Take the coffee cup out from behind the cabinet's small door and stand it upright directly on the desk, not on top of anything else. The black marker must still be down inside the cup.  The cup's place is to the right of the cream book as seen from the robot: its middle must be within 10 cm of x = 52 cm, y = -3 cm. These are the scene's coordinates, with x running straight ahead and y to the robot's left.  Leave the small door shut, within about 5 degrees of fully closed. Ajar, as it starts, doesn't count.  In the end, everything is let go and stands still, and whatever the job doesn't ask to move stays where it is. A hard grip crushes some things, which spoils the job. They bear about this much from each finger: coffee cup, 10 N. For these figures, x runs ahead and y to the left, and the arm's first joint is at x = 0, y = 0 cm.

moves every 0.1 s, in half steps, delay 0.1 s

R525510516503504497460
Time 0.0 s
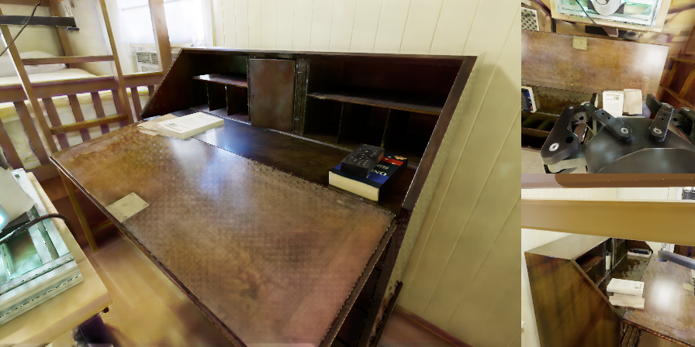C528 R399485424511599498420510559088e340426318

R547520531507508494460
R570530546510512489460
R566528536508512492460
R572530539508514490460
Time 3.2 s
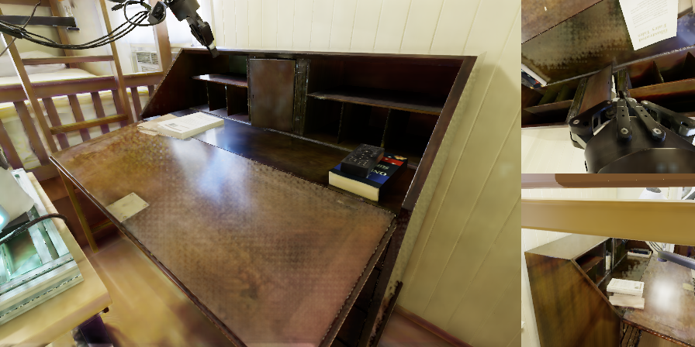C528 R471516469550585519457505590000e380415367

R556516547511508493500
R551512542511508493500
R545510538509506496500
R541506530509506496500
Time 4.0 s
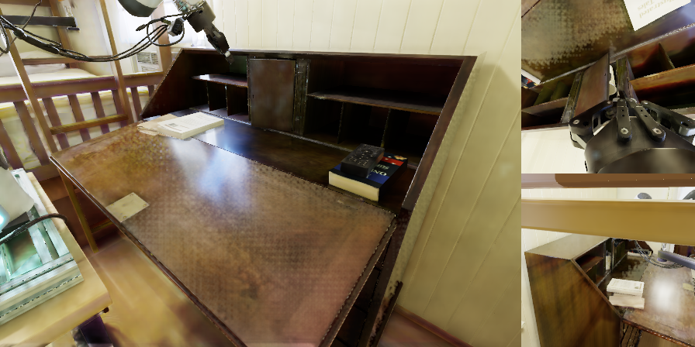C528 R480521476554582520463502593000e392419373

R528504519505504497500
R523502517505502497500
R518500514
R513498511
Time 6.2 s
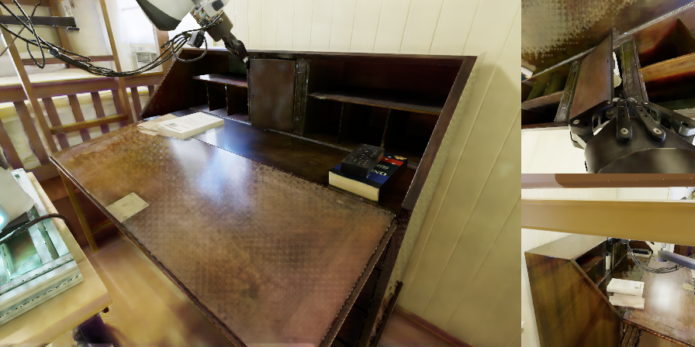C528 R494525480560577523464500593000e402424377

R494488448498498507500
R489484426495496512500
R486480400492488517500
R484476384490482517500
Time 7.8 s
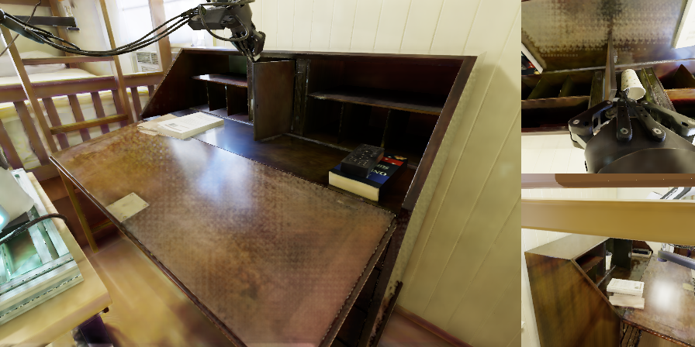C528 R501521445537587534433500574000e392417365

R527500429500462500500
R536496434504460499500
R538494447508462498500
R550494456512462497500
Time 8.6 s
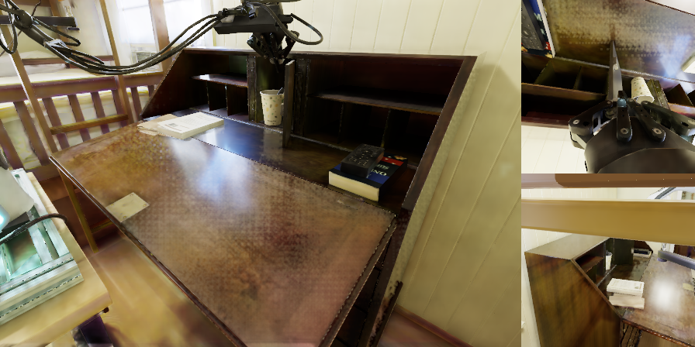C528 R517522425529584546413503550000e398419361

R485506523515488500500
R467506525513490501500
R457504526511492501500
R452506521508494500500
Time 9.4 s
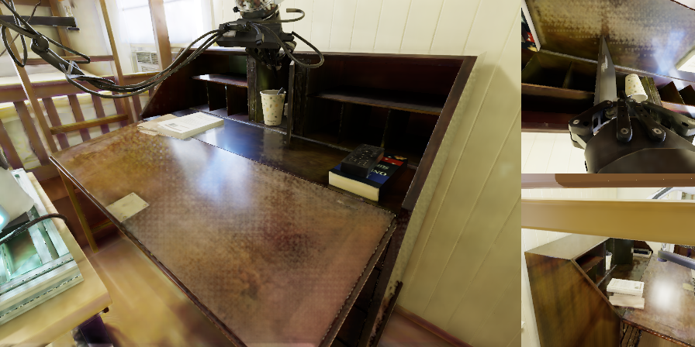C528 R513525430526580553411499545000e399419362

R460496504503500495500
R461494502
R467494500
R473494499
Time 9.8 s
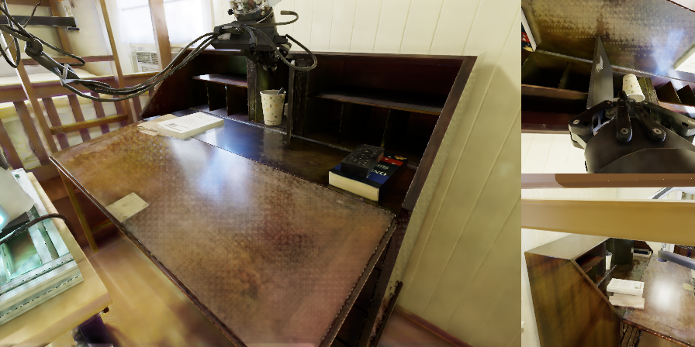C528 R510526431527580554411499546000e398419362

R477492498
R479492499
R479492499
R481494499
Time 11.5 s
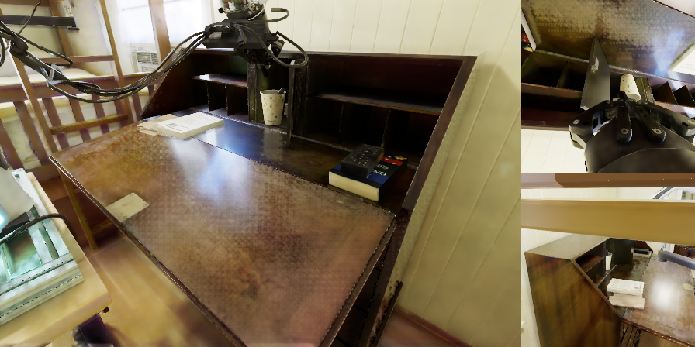C528 R507524430528579554411501546000e394418362

R487542545510502497540
R482556557511502495540
R480568563509504494540
R478572564508504492540
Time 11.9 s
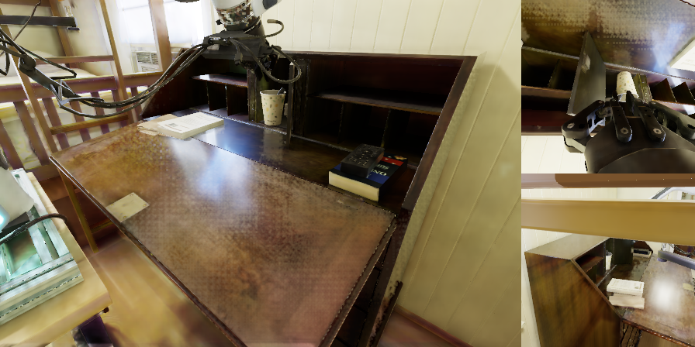C528 R504530437530575559411499546031e397419363

R480570563506504492540
R484568566508504492540
R491568569508506492533
R497566565508506492524
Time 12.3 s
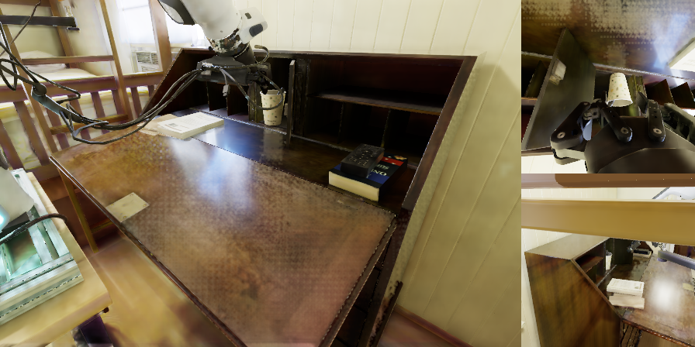C528 R498540447533570563412498548068e405423366

R506572562510506489515
R514578560511506489505
R520574551510504489500
R530580550513504488500
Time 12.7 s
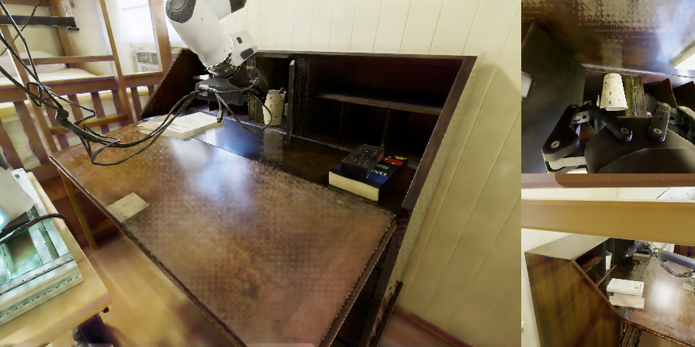C528 R497550455538564567414498551083e413429369

R538576548515504486500
R538570542515504486500e535550561
R537560540511502487500e523546564
R533548537508500490500
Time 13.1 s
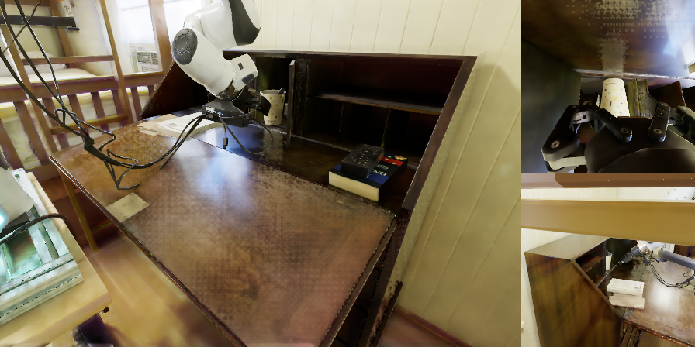C528 R501560461543556571415498553083e420435375

R526532536506500492500
R525524531504500493500e499526552
R523520523502502493500e493520552
R518516520
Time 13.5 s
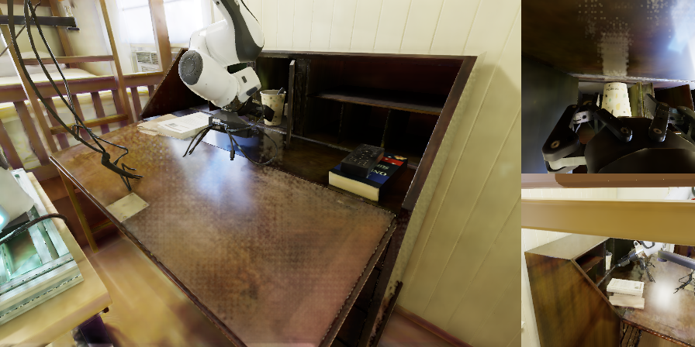C528 R504564465545552573415499553083e421439380

R514510523501500498500
R514506523
R518506520e483514546
R517508518e478514551
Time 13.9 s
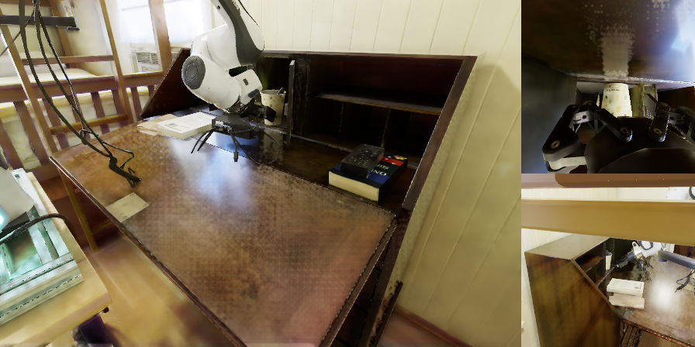C528 R506565468546550573415500553083e420441385

R508508516
R502504516
R503504510
R505504505
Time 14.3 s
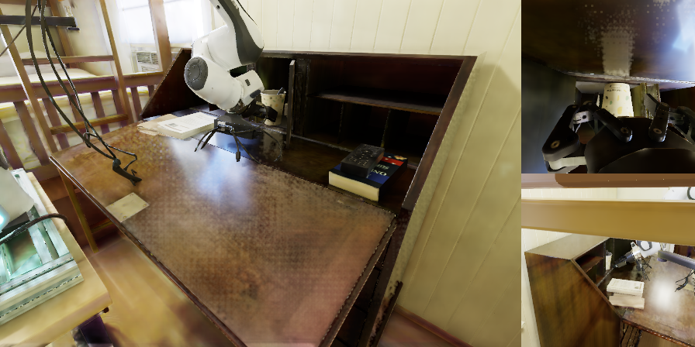C528 R506565469546550573415500553083e419442389

R505504503
R503504503
R501504504
R499504504
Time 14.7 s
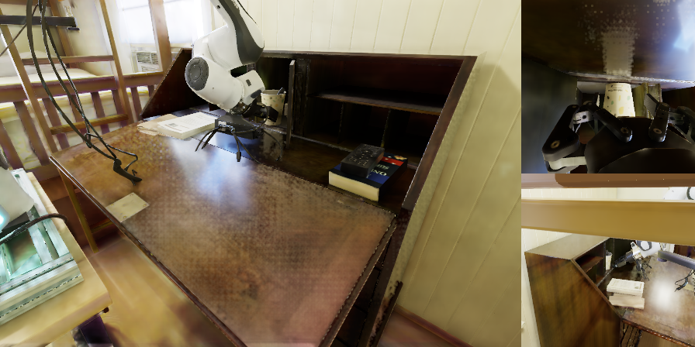C528 R507565469546550573415500553083e418442389

hold
hold
hold
hold
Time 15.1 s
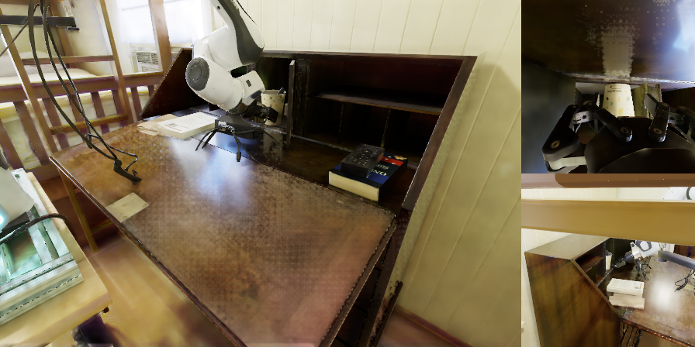C528 R507566470546551573415500553083e418442390

hold
hold
hold
R510506516
R521514534
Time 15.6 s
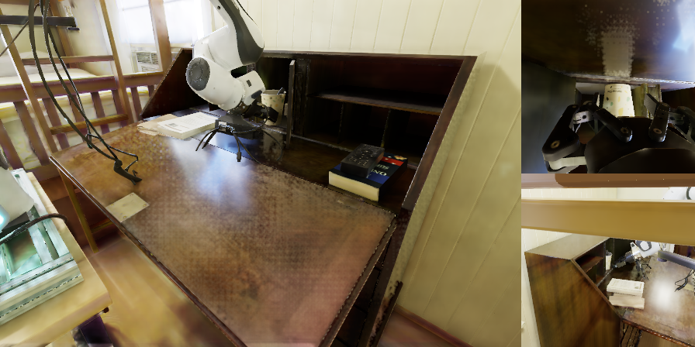C528 R507566470546551573415500553083e419443391

R529518546
R533522553e503546551
R530520550e495544553
R526516545
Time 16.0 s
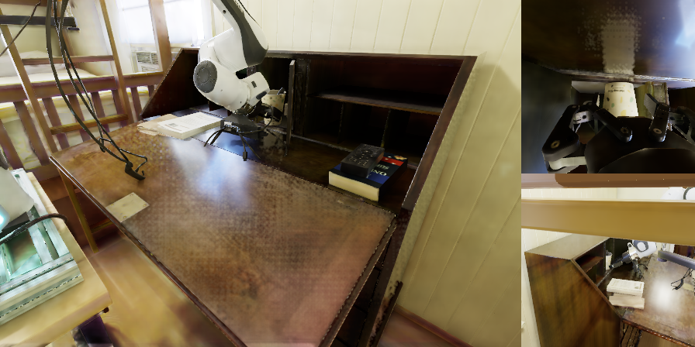C528 R511567476545549574415499552083e420447394

R519510534
R518506520
R514488505
R505468497e477484508
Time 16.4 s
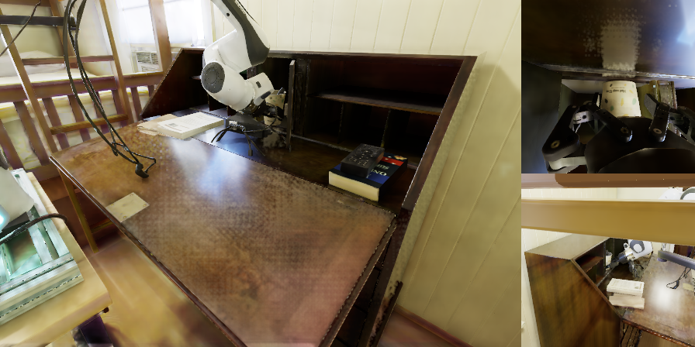C528 R513567481545549575414499552083e418449398

R502448491e467468500
R495430489
R491416488
R488408485
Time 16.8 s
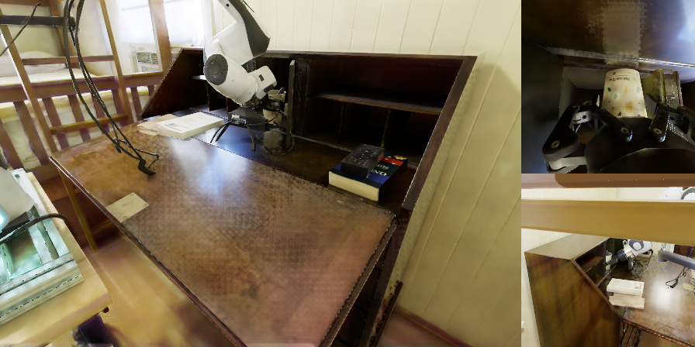C528 R515560482545549575414500551083e416447399

R483418475
R477430469
R472454466
R470472465
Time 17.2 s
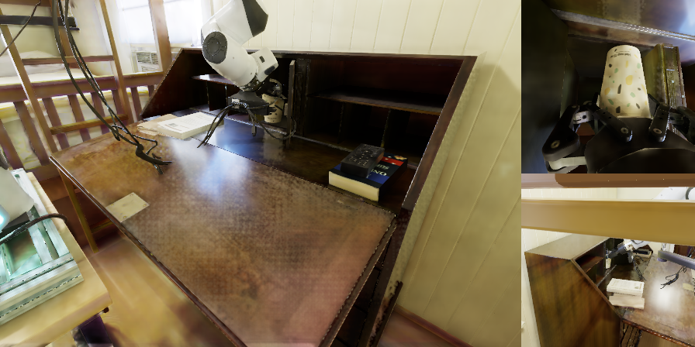C528 R515549481545549575415500552083e413442396

R468484465
R470488465
R472486464
R475484469
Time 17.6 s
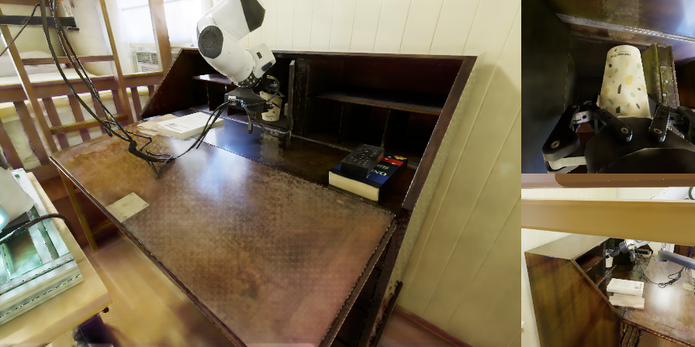C528 R513549479545550574415499552083e412440394

R479484475
R482486478
R485488481
R485488481
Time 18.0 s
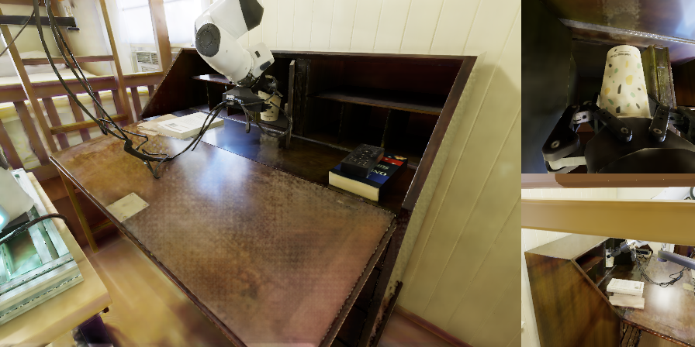C528 R512548477545550574415499553083e411438393

R488490485
R491492488
R494494493
hold
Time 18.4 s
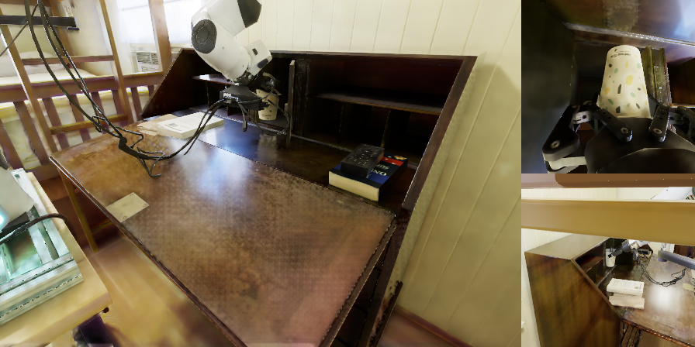C528 R511546475545550573415500553083e410436392

hold
R501504504
R501504504
R503504503
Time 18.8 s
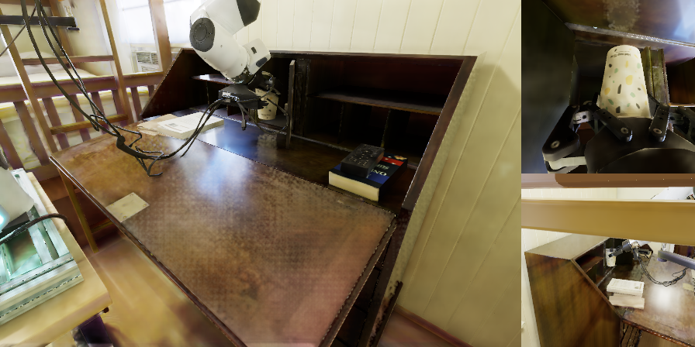C528 R510546475545551573415500553083e409436391

R505504503
R504504501
R506504500
R506504500
R506504500
R505504503
R505504503
R503502503
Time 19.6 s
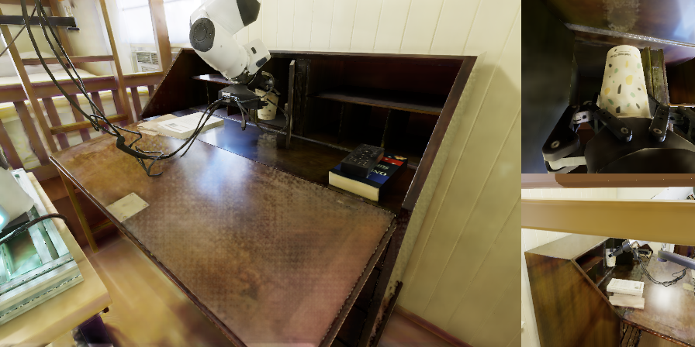C528 R510546475545551573415500553083e409436391

R505502503
R505500503
R505500503
R503500503
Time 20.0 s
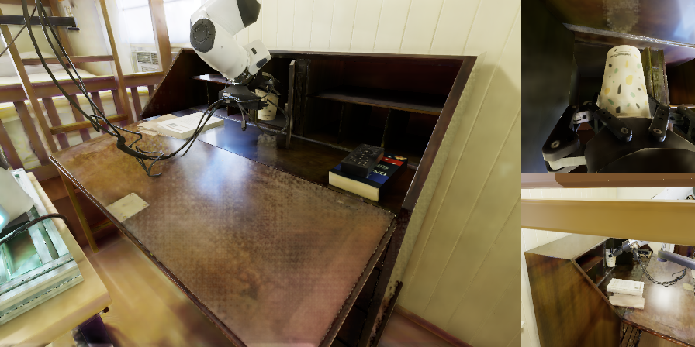C528 R510547475545551573415500553083e409436392

hold
hold
hold
hold
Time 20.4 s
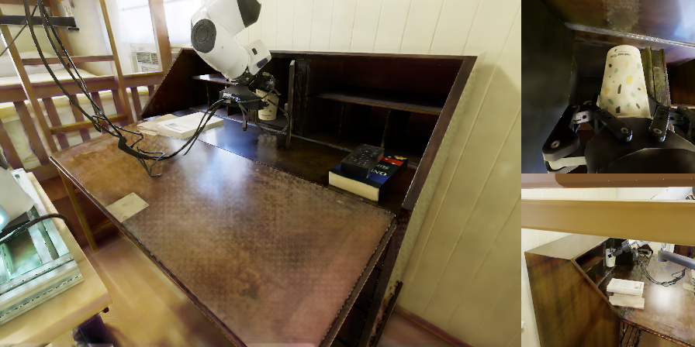C528 R511547476545551573415500553083e410436391

hold
R481498476502498499500
R462498452502496499500
R462498452
R443490443504492499500
R428480438506488498500
R428476447506488500500
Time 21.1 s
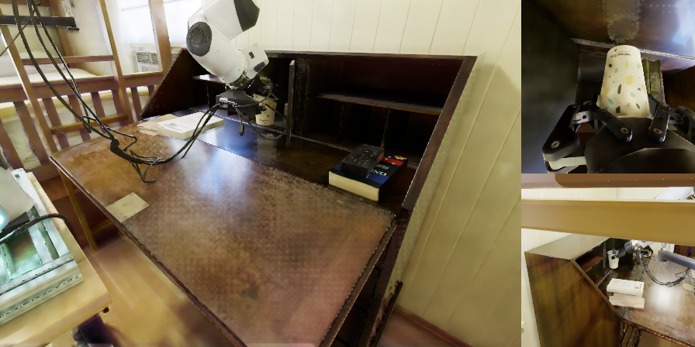C528 R507550469544552573414502551083e409434389

R413476444506484500500
R403478445506480500500
R399480448506478500500
R394482445506476500500
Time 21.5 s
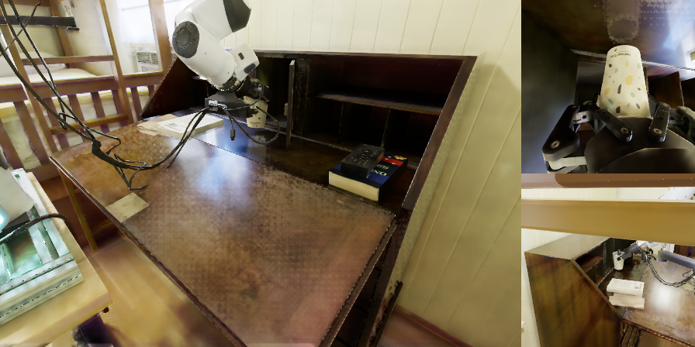C528 R498550462540552575411501546083e405429384

R390482442506474500500
R394480445506476500500
R392482444507476502500
R390482444509476502500
